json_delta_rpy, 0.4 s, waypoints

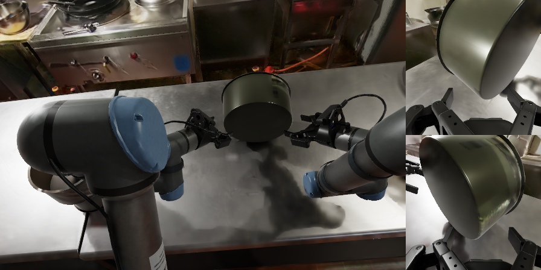R 582 -207 117, 64 64 -42, 72 -69 4, 88. L 581 36 118, 69 -56 -45, -67 -74 -10, 88. Camera -18 -7 827, 61 12 -78, 7 -99 -10

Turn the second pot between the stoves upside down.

{"right": {"position": {"x": 3.2, "y": 4.4, "z": -1.8}, "rotation": {"roll": 0.9, "pitch": -3.0, "yaw": -1.8}}, "left": {"position": {"x": 4.9, "y": -5.4, "z": -1.6}, "rotation": {"roll": -2.4, "pitch": -3.1, "yaw": -0.3}}}
